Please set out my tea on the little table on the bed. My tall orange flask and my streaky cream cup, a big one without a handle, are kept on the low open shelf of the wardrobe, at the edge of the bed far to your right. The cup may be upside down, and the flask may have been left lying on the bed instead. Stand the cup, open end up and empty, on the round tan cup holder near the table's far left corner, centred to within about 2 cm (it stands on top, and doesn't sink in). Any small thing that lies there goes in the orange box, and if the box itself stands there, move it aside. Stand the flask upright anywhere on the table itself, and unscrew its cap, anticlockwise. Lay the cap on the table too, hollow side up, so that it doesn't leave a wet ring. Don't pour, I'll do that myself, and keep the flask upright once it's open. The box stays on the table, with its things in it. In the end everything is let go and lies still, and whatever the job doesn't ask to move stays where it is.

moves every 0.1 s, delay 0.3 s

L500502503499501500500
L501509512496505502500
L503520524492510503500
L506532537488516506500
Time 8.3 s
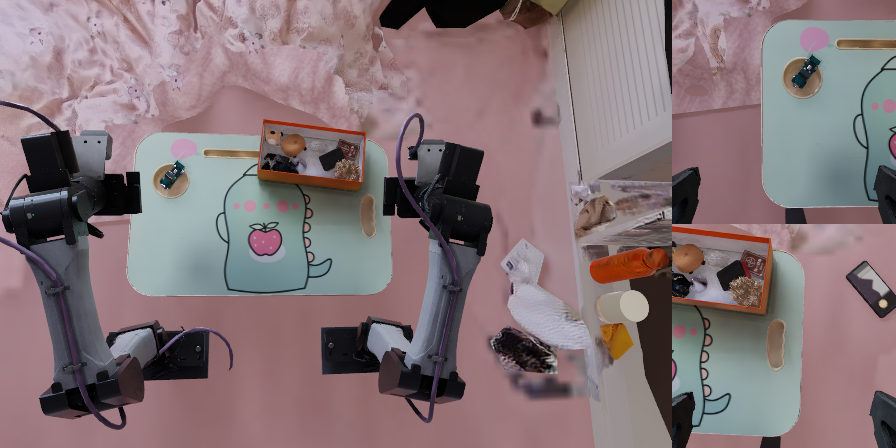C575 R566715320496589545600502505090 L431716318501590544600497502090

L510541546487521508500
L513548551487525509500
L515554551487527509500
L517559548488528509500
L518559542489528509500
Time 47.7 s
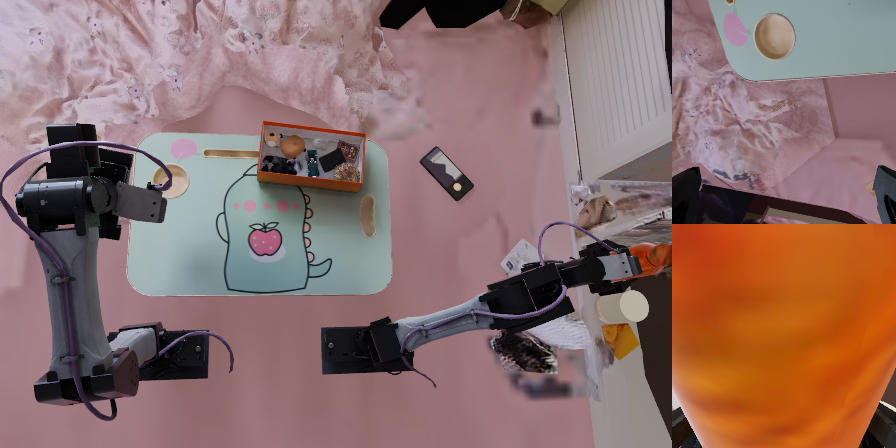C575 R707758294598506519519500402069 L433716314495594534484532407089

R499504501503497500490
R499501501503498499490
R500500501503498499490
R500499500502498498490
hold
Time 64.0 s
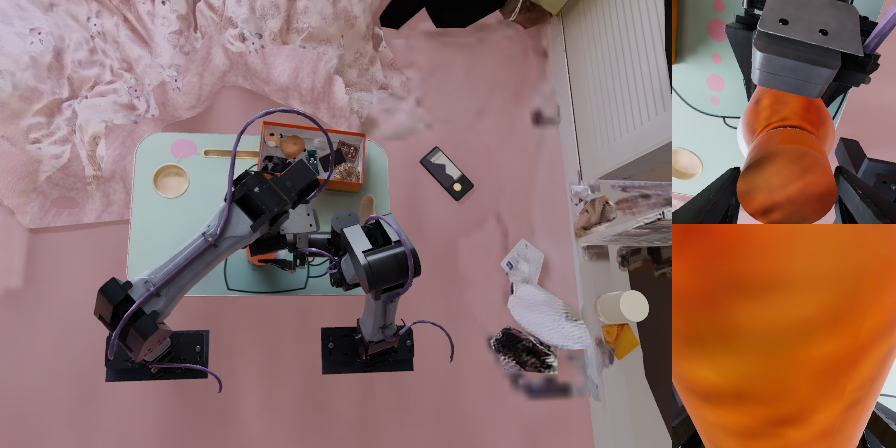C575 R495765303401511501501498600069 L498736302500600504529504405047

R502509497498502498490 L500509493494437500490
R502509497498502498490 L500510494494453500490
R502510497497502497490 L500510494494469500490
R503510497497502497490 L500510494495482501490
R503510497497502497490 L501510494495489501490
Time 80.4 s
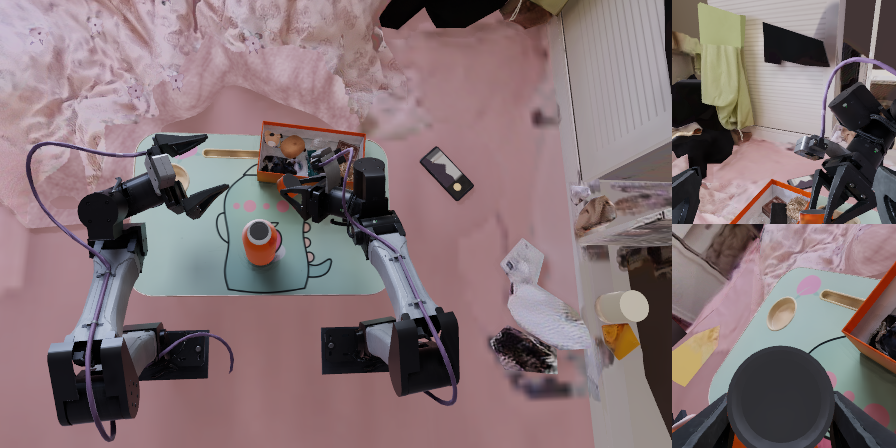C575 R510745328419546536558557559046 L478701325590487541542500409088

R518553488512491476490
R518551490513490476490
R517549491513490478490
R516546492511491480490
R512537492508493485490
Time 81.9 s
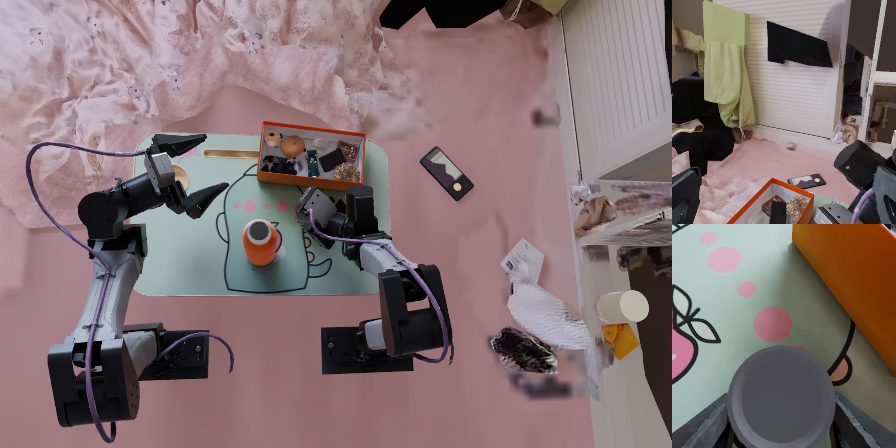C575 R521781324441570540556499583046 L477702326589487543543498410088

R502513490497501499490
R501513489496501500490
R502513488496501500490
R502512488495501500490
R502511488495501500490
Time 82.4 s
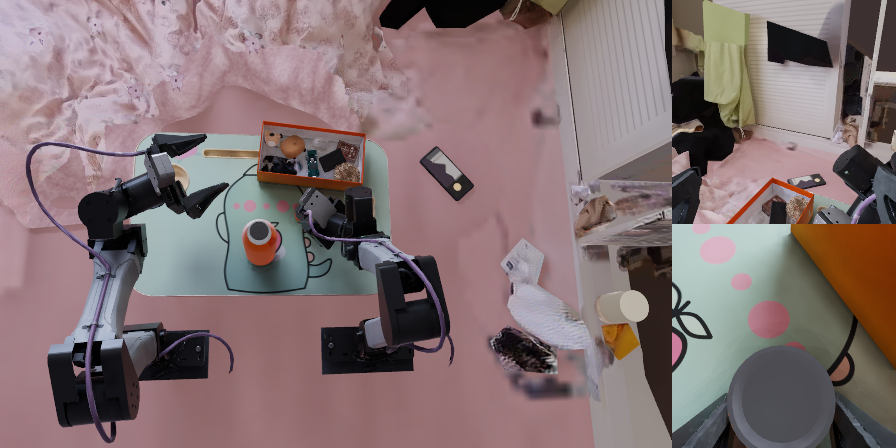C575 R521783325441569541555498583046 L477702326589487543543498410088

R501510488496501500490
R501510488496501500490
R501509489496501500490
R501506494497501500490
R501502498
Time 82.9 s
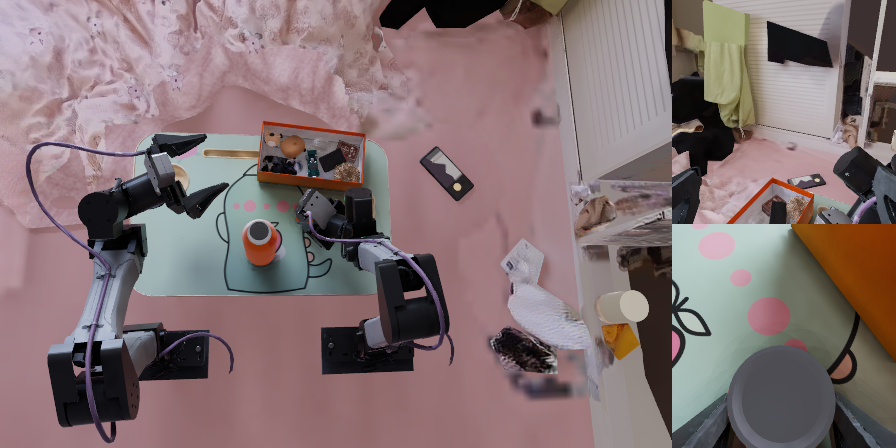C575 R521785324441570541555498583046 L477702326589487543543498410088

hold
hold
hold
R500500499500500500522 L500499500499500500500
R500500499500500500522 L500499501498499500500
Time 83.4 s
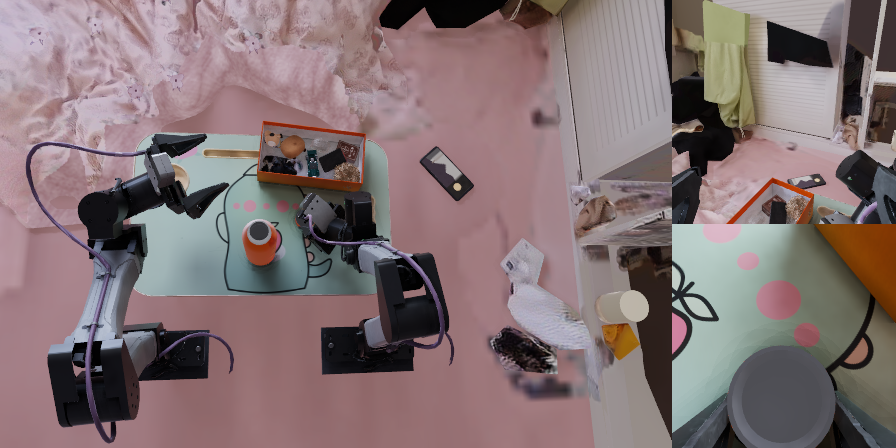C575 R522786322442571539556500583046 L477702326589487543543498410088

R500497499500500500520 L500498503494498500500
R501493500 L500498505490496500500
R502485499500500500507 L500498508486494500500
R504476498500500500507 L501501509482492500500
R508464496501499500519 L501505510480492501500
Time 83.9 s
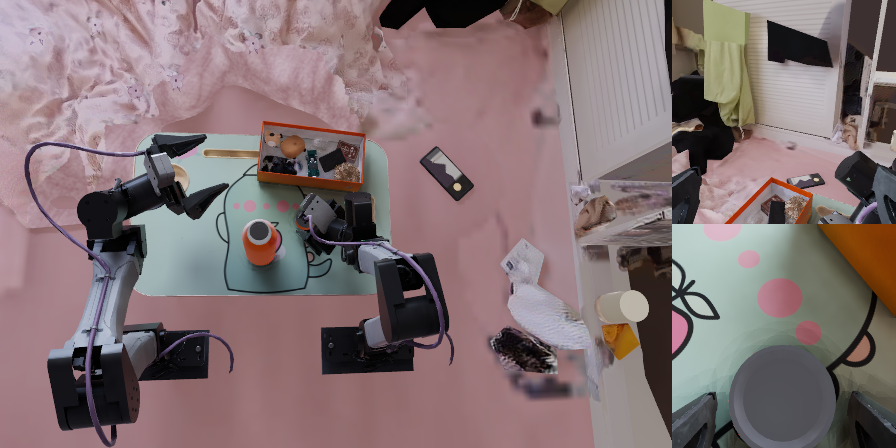C575 R522787322442571539556501583066 L477701325589487544544497410088

R511457494500499500516 L501509510479491502500
R508465494500498500508 L500512509482493502500
R510468488497498500500 L500513508482493503500
R514470483494499501500 L500512508482493503500
R514472485495499501500 L500508506485495503500
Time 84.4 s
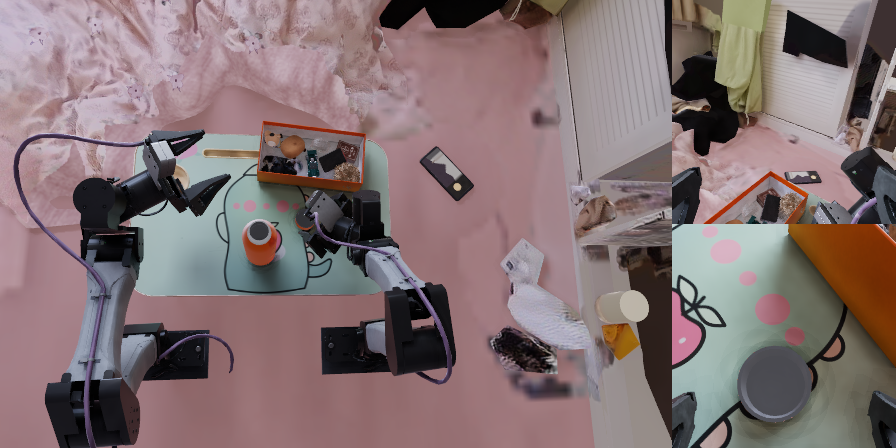C575 R526774322443570543558497581088 L478697327585496553551482416088

R518475486494502501500 L501506505485494504500
R522483484491504500500 L501506505483494505500
R531495483486509500500 L502505505482493506500
R534502485485512500500 L501505505481493507500
R535508484483514500500 L500509506479493507500
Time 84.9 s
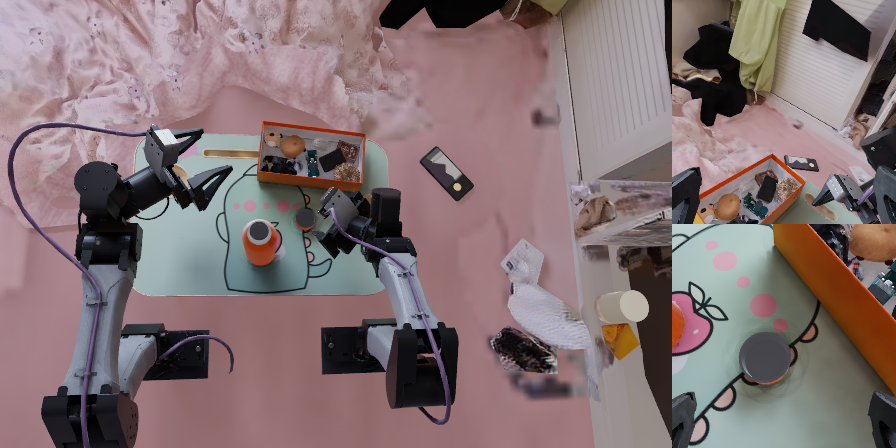C575 R534767319447574542563502577088 L478697329581508558558470424088

R535512482482515500500 L500513507477493508500
R535512480482516499500 L500515506476494509500
R535511479482516499500 L500514505477494509500
R533510477482516500500 L499513503477494509500
R532509475481517501500 L499514502477495509500
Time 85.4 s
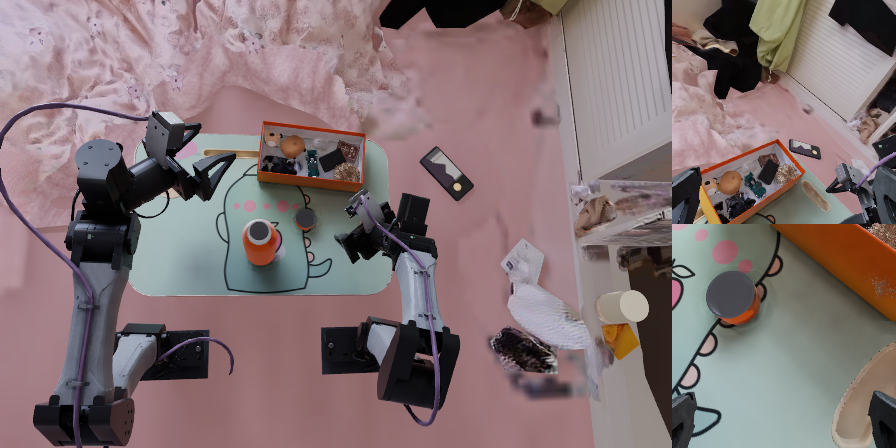C575 R549771314456582537579516560088 L478692332574525562567462436088

R529508472481517502500 L499514501477495510500
R527507470481517503500 L499514500477496510500
R517503478486511502500 L499516498482497508500
R513501478486510503500 L498517497483497507500
R511500479487509503500 L499517496483498507500
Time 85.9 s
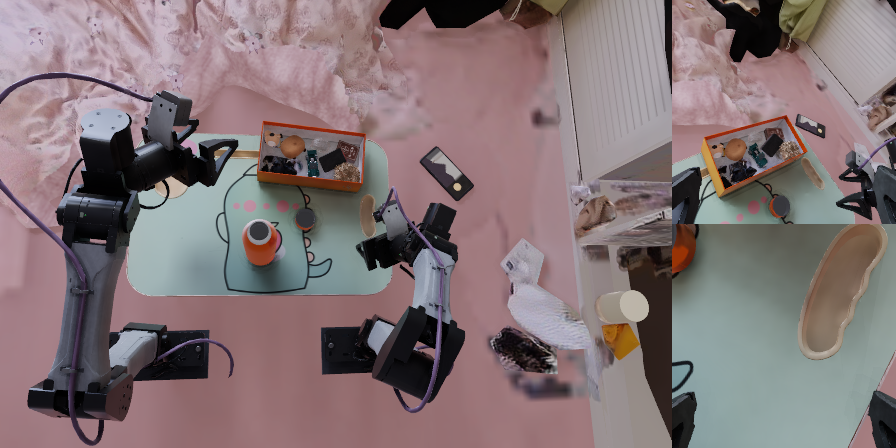C575 R562775307464588530590525537088 L478690334567543560574456448088

R511500478487510504500 L500512499485498506500
R508499483490507503500 L501511499488499505500
R505497485491506503500 L500514497489499504500
R504496486492505503500 L501512498489499504500
R504496486492505503500 L501510499490500503500
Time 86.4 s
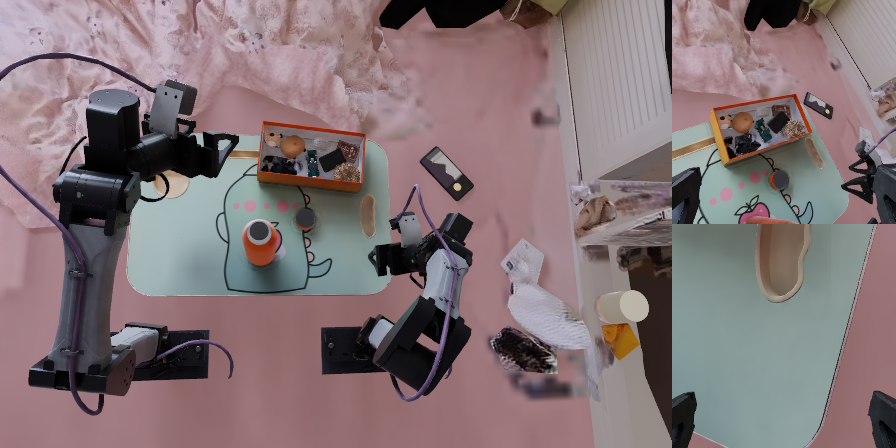C575 R569778300466591522593530519088 L478690334562556555579455458088

R503497487493505503500 L502509500491500503500
R503497488493504503500 L501511499491500503500
R503496488493504503500 L502511499491500503500
R502496488493504504500 L502510500492500502500
R501495490494503503500 L502510500493500502500
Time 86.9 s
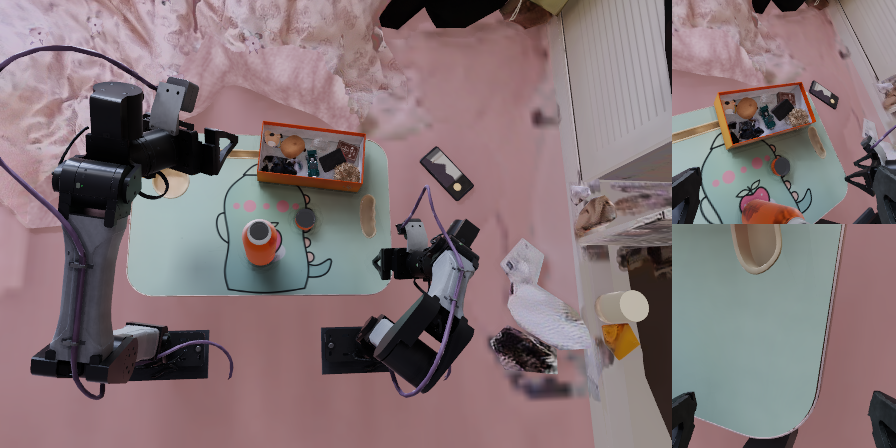C575 R571779296466592518594533510088 L477691333558563552581455463088

R499495492495502503500 L502510500494500501500
R498495494497500503500 L503509500495500501500
R498495495497500502500 L503508501495501500500
R498495496497500502500 L503507502496500500500
R498495496497500502500 L502504501
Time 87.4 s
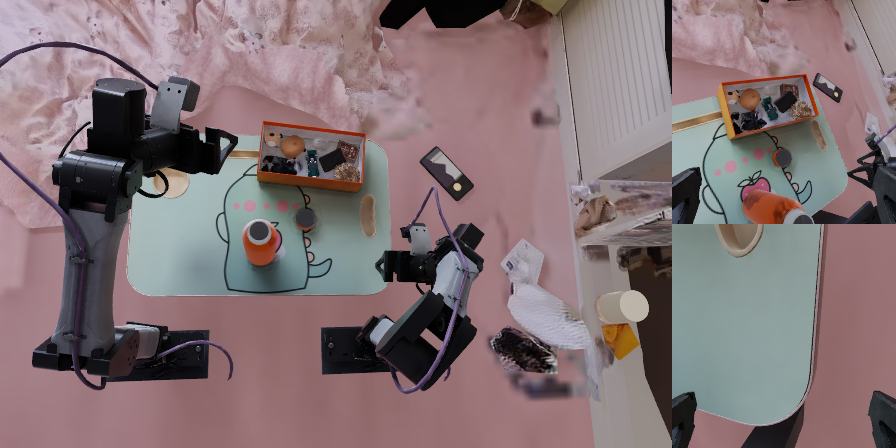C575 R572779293466593515594534504088 L477692333556567549583455466088

R498495497
R498497497
R498499498
hold
hold
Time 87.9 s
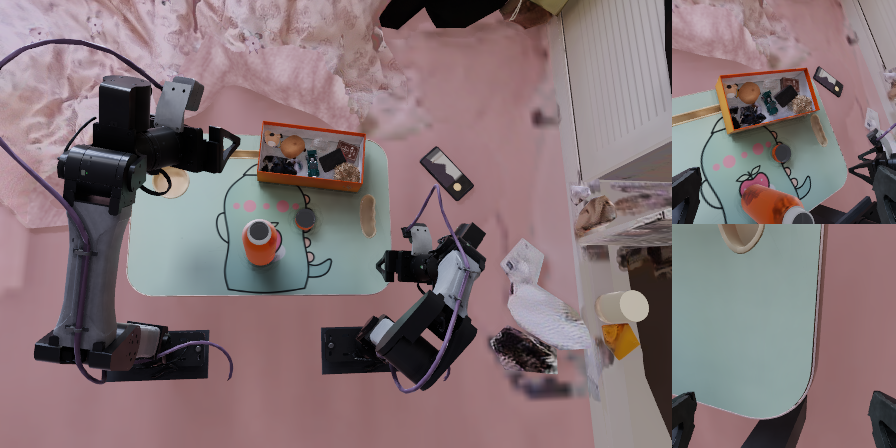C575 R572778293465593514594535503088 L478693333556568546583454467088

hold
R505500502501501499500
R517502507499504495500
R535505513497509490500
R557508521495515484500
R581510526495522477500
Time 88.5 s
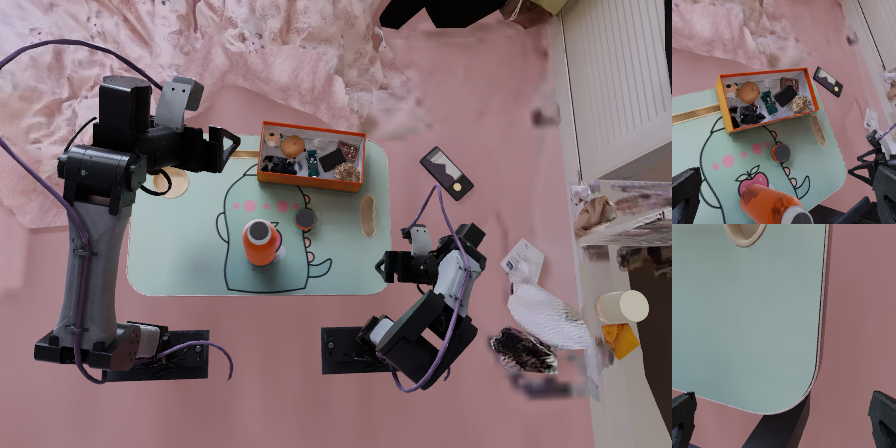C575 R572778292464592512593536502088 L478693333556568546583454468088

R602511529494529471500
R620511529495536466500
R636510527495542462500
R647508521497548458500
R607503512499536467500
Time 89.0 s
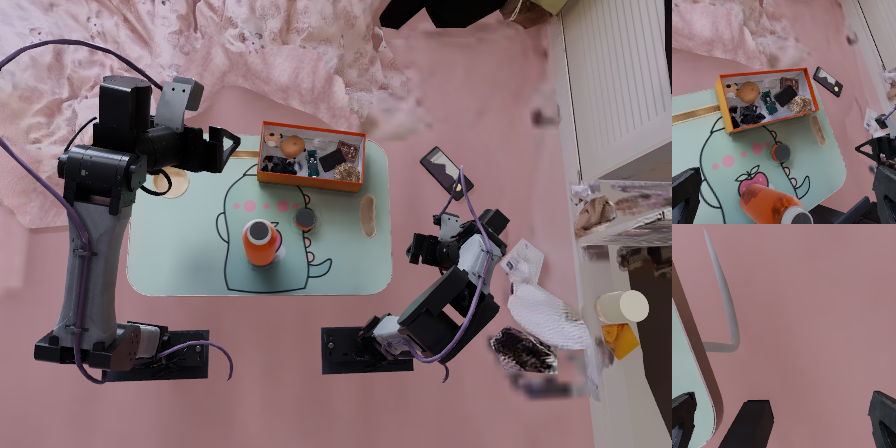C575 R596781301486598511596516478088 L478693333556568546583454468088

R611499505502539464500
R619496498504545461500
R640496492506553454500
R606494490506541463500
R598489481508543460500
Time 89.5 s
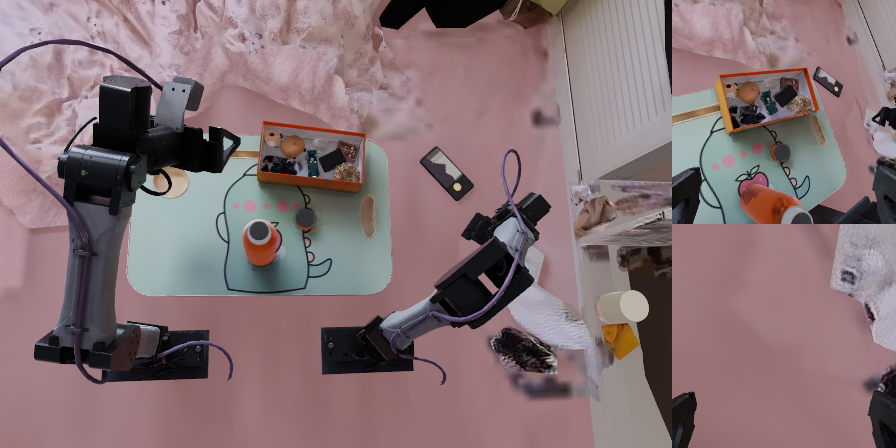C575 R639785308528596502574480436088 L478693333556568546583454467088

R594485474510545457500
R603486468513550450500
R593490457514551449500
R576488449514549451500
R560484452514544453500
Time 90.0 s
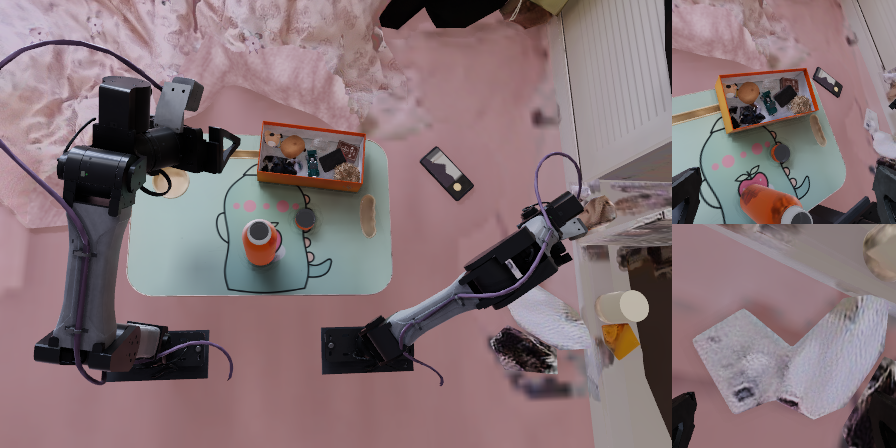C575 R679788305562576483518464408088 L478693333556568547583454467088

R544482460513537457500
R530482469511529463500
R518484478508521472500
R511486487505514480500
R507487493503509486500
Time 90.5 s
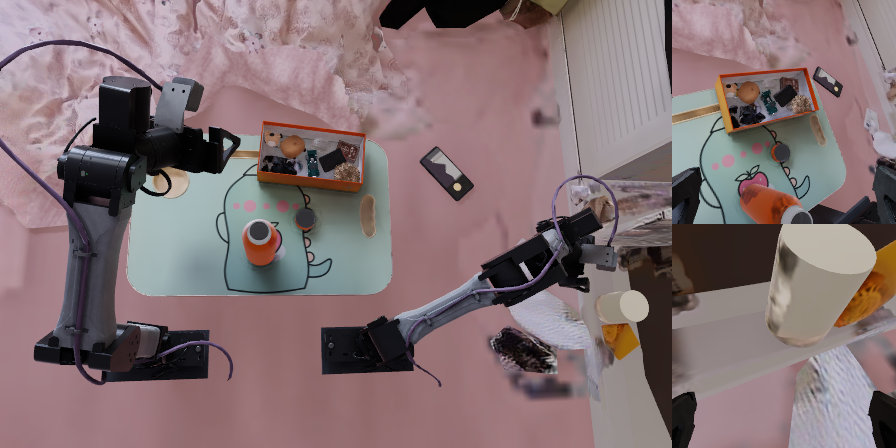C575 R705791289575546453453487413088 L478693333556568546583454467088

R505489496502506489500
R503492496501504491500
R503494497501504492500
R502495497501503493500
R501498497501503495500
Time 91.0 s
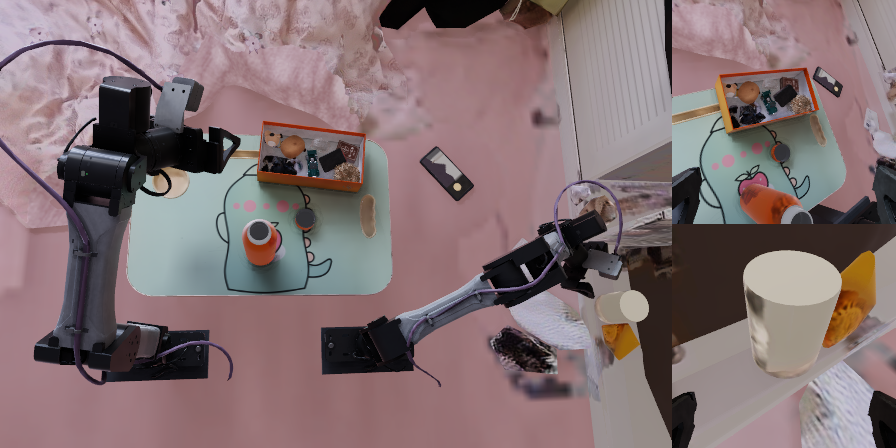C575 R707789286576539448445495417088 L478693333556568546583454467088

R500500498500502497500
R500502498
R499503499
hold
hold
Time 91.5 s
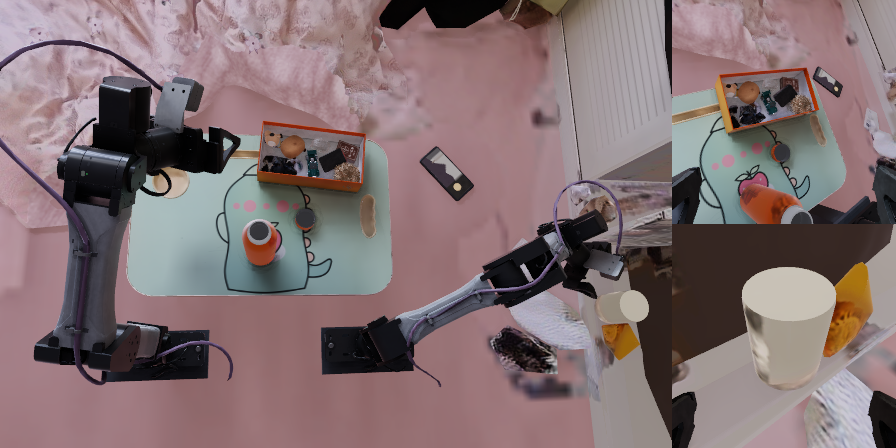C575 R708787286576535445442500419088 L478693333556568546583454467088

hold
R502501499
R505502498500500500500
R511505494499501499500
R517507491499502499500
R522507487499503498500
R524505484498503498500
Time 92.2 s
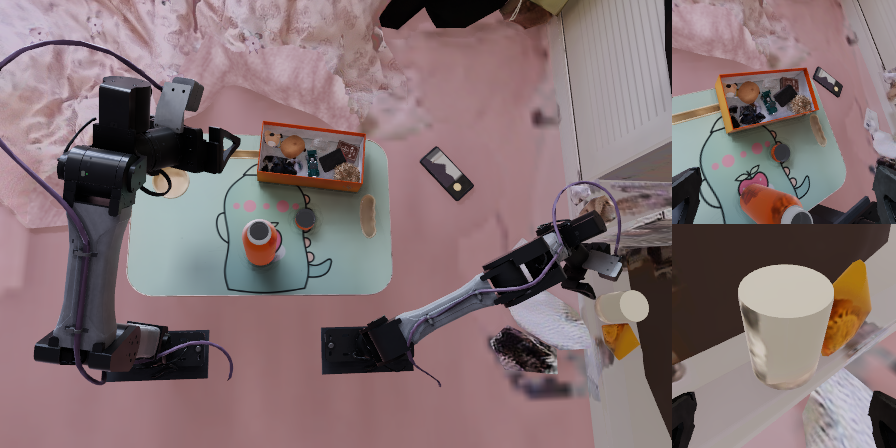C575 R708788285576534445442500419088 L478693333556568546583454467088

R523504484498502499500
R521505484
R519505485
R519505487498499502500
R519505489499498503500
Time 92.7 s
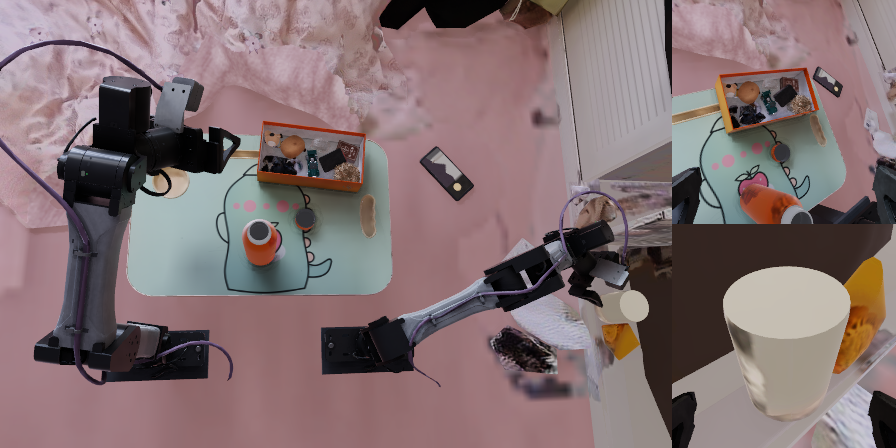C575 R717792280575531442438503422088 L478693333556568546583454467088

R518506492499497503500
R513505495499496504500
R511505497499496504500
R510505499499496504500
R511504500500496503500
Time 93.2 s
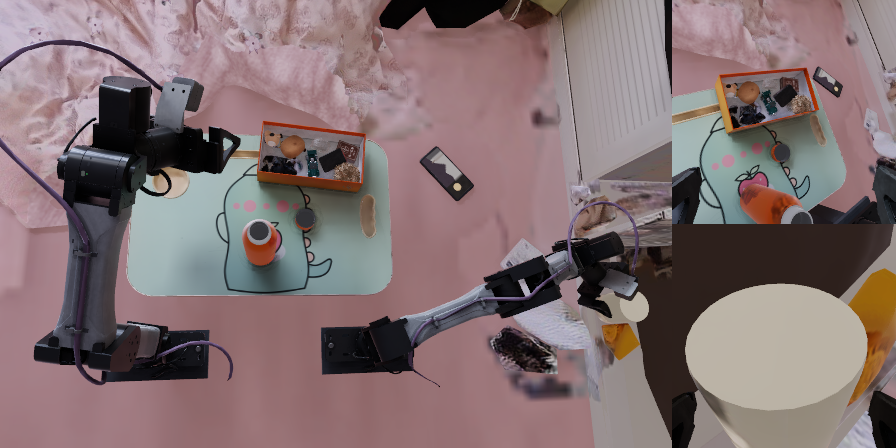C575 R724794273574529439435503424088 L478693333556568547583454467088

R508503501500496503500
R507504499500496503500
R508503499500496503500
R509502500500496503500
R508502501500496503500
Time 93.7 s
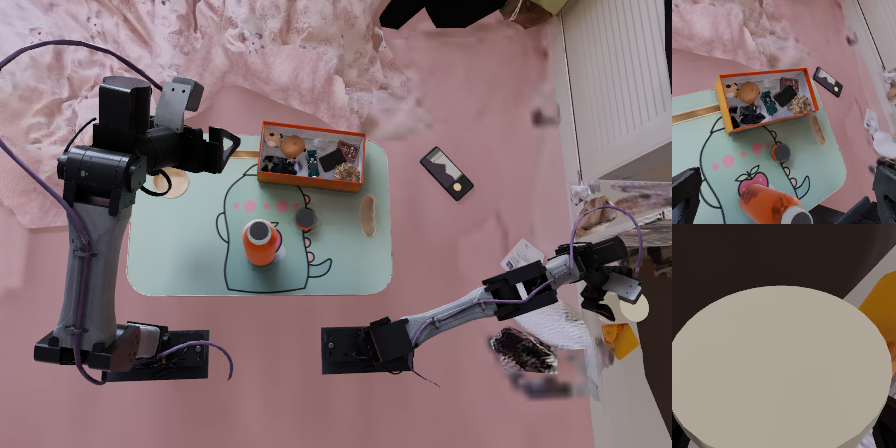C575 R726796271573530439436502423088 L478693333556568547583454467088

R507502501500496503500
R505502502500496503500
R504501503500496502500
R504501503500497502500
R504501503501497502500
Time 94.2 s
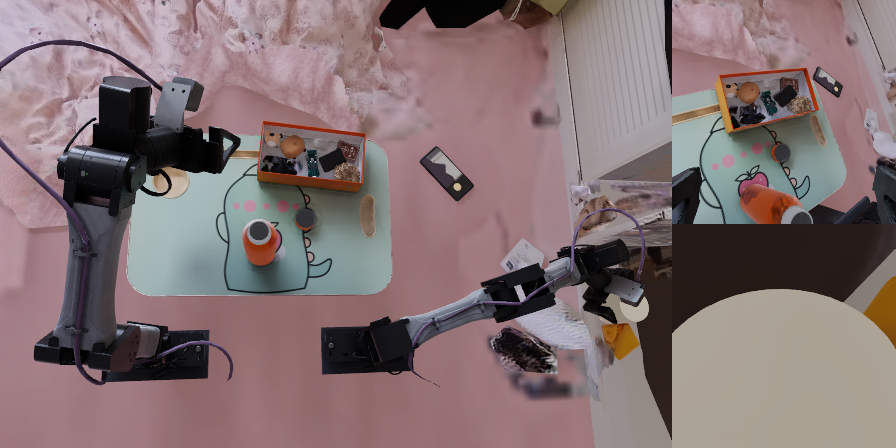C575 R728796270573530439436501423088 L478693333556568547583454467088

R504500503501497502460
R503500503500497502460
R502500502500498501460
R502500502500498501460
R501500502501498501460
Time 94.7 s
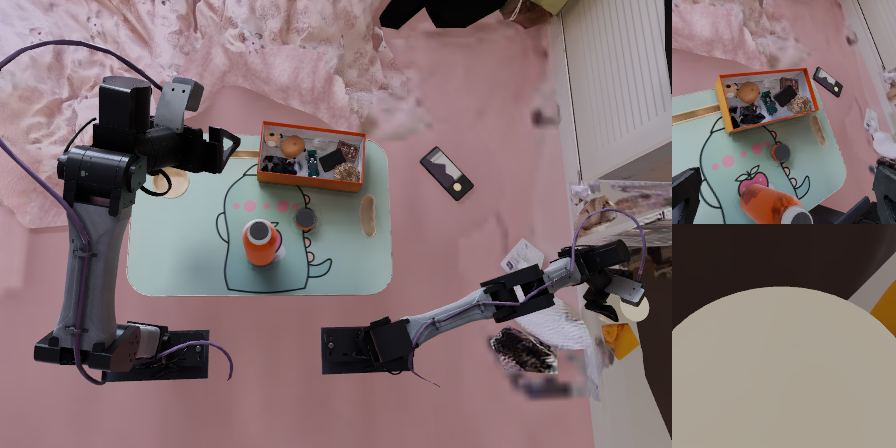C575 R728796270574531440437501423078 L478693333556568547583454467088

R501500502
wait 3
R500496502501500499490
R499493503501500498490
R497485506502500495490
R496476509503500492490
R494464511504500488490
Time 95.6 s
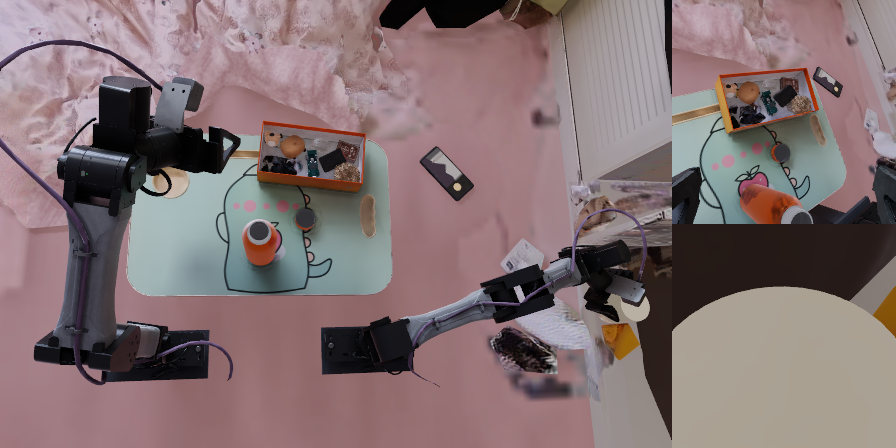C575 R729796271574531441437500422078 L478693333556568547583454467088

R493453512505500484490
R485442515504499484490
R480430517505497482490
R488431516505498482490
R486421515505496482490
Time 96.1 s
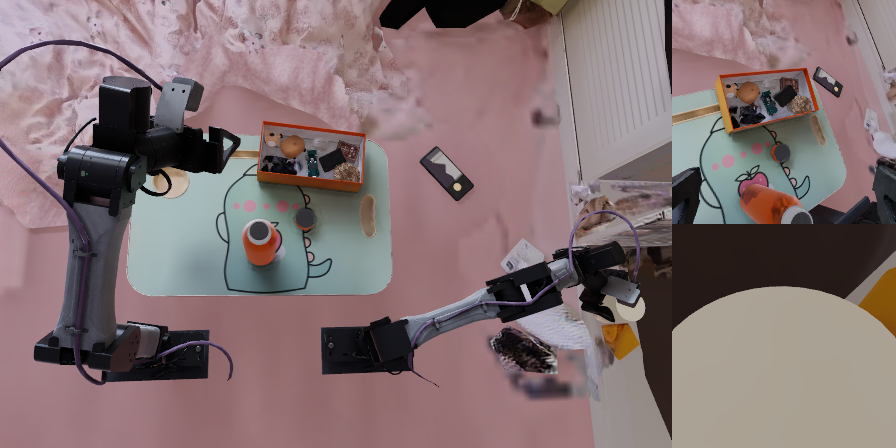C575 R724797271576532443440501420078 L478693333556568547583454467088

R498423511505498480490
R501427507504500481490
R513430507505502479490
R497427508505498482490
R486427508506494486490
